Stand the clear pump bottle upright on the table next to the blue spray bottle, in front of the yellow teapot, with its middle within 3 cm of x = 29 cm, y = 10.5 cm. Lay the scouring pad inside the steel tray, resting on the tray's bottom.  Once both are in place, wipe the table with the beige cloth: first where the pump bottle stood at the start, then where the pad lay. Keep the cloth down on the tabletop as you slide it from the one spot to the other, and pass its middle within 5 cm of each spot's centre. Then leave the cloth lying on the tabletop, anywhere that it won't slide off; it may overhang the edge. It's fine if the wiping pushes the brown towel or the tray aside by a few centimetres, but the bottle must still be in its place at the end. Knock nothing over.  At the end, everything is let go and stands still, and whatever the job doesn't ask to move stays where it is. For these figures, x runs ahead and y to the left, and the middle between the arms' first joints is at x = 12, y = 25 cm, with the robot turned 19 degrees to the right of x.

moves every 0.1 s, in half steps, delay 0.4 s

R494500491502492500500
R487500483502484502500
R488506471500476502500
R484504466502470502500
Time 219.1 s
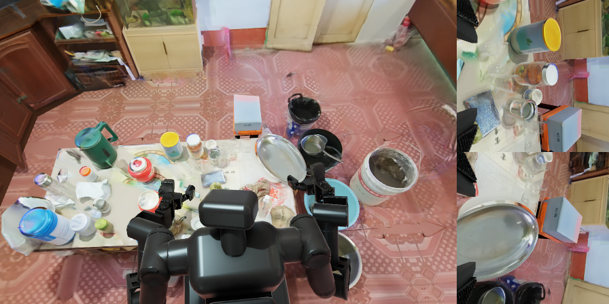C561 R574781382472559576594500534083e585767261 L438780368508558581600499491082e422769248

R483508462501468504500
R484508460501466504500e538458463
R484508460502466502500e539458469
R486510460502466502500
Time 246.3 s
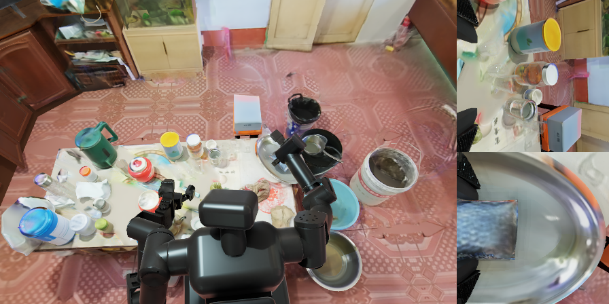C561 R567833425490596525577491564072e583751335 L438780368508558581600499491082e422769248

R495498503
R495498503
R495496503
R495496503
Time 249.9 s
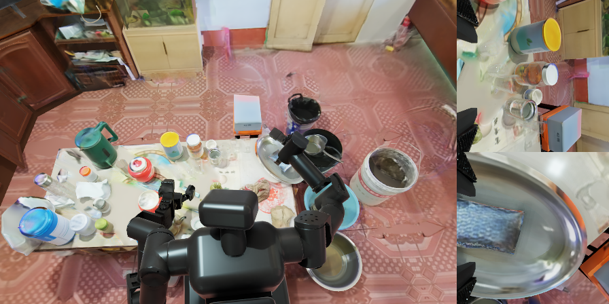C561 R567819422490596526560485578083e595745333 L438780368508558581600499491082e422769248

R500488469502462488494
R499488467502462490494
R499488465502462490500
R499490463500462488500
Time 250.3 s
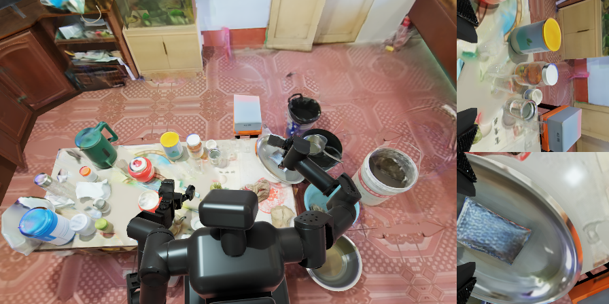C561 R567815417491596525535480592083e604740328 L438780368508558581600499491082e422769248

R497492463500462488500
R497492463500462490500
R499490463500462490500
R499490463500462490500
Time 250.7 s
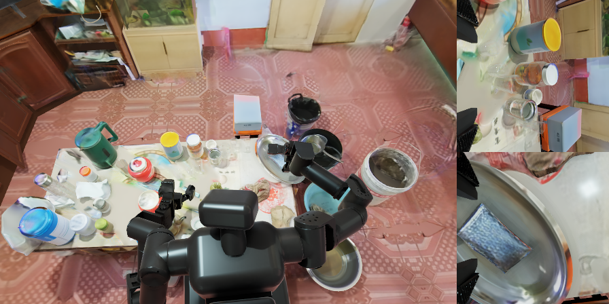C561 R567813410492597524507476597076e611735324 L438780368508558581600499491082e422769248

R497490463500462490500
R499492463500462488495
R498494461500462490495
R498494461498462489495
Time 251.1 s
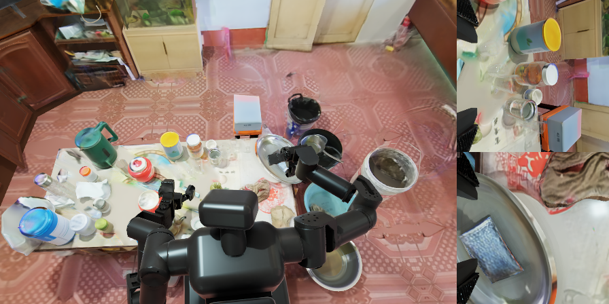C561 R567811403493597522478477595076e617729320 L438780368508558581600499491082e422769248

R500494461498462489500
R498494461498462489500
R500496459498462489500
R498498459498462489500
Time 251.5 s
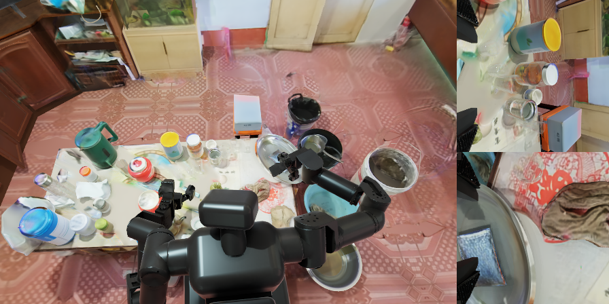C561 R567810395495598520451480585073e621724316 L438780368508558581600499491082e422769248

R498498459498462489500
R496498458496462491500
R498498461496464491500
R500500461498464491495
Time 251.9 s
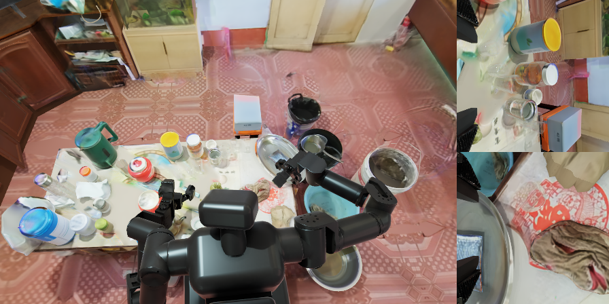C561 R567809387497598518428486568071e623720314 L438780368508558581600499491082e422769248

R498500459496462491495
R498502459494462491494
R498502461496462491500
R498504461496462491500
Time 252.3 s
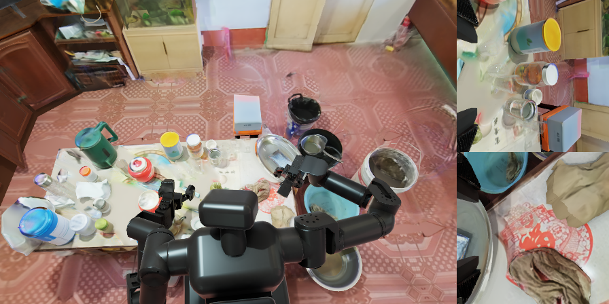C561 R566809379500599515412493546070e624718312 L438780368508558581600499491082e422769248

R498504459494462491500e498510500
R496504460494464491500e496514501
R492506462493464493500
R493506462491462492500
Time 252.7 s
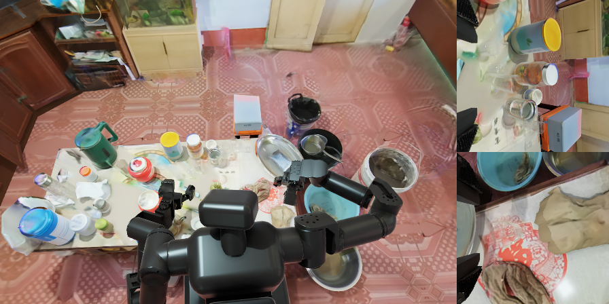C561 R566809370503599512402500520065e625717312 L438780368508558581600499491082e422769248

R495508462491462492500
R495510464491462494500
R495510462491464494500
R497510465491464492500
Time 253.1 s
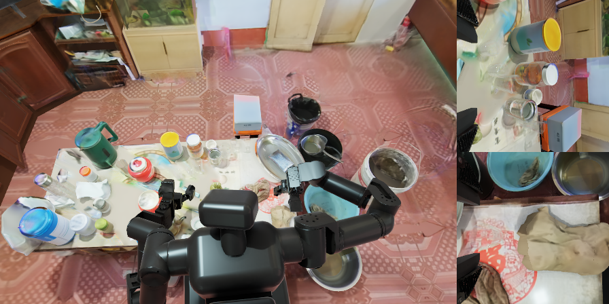C561 R566810361507599508401508493064e624719313 L438780368508558581600499491082e422769248

R497512465491462494500
R495514466489462494500
R497514467489464494500
R495516466489464496500
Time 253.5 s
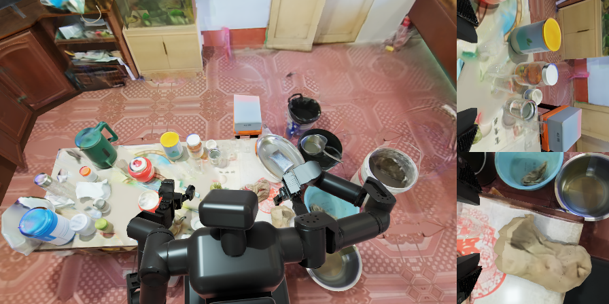C561 R565812354511599504407512466064e622721315 L438780368508558581600499491082e422769248

R497516467487464493500
R496516469487464493500
R496518471487464495500
R497512483492478498500
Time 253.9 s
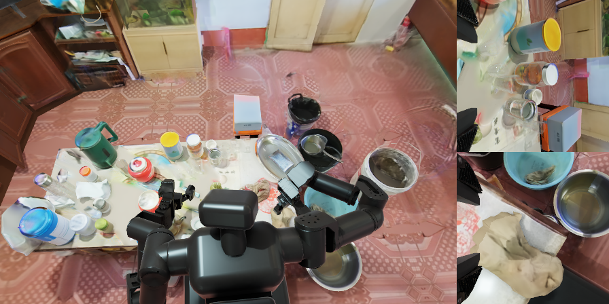C561 R565815346515599500420512441064e619725319 L438780368508558581600499491082e422769248

R497510487492482498500
R499512484491478496500
R497512483491478496500
R498506489494488499500
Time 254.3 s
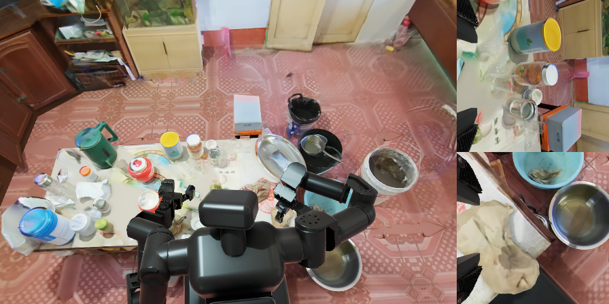C561 R564818340519598496438509422064e614730324 L438780368508558581600499491082e422769248

R497506493496490499500e494488517
R500508492496490499500e492486519
R498504491496488499500
R498506491494488499500
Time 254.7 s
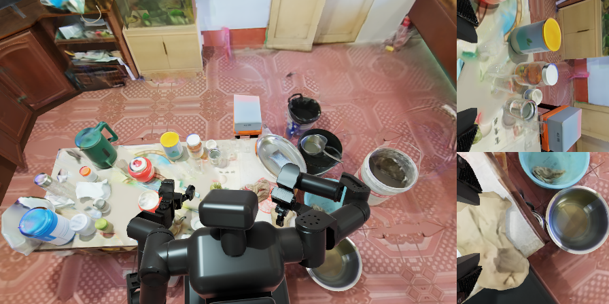C561 R564820337522597493449505414064e611732327 L438780368508558581600499491082e422769248

R496508491494488499500
R498508491496488499500
R499504496498492500500e495488515
R499502496e498484512
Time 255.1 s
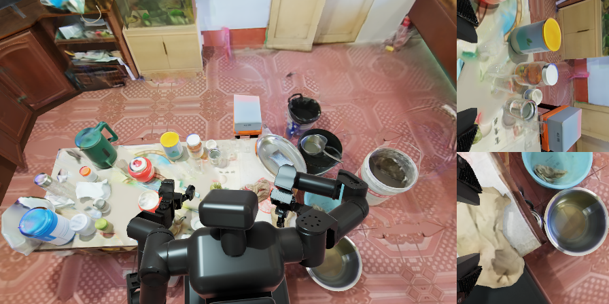C561 R564821335523597491456503410064e610731329 L438780368508558581600499491082e422769248

R500496502
hold
hold
hold
